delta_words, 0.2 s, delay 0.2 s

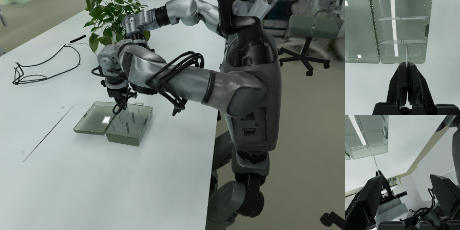R -94 376 636, 22 67 -71, 93 -35 -5, 65. L -150 431 540, 4 99 10, 96 -1 -27, 1. Camera 563, 0 65 76, 100 0 0

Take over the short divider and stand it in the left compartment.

R right 0 open 1 L left 7 down 13 near 9 tipnear 1 ccw 2 tipleft 1 close 1
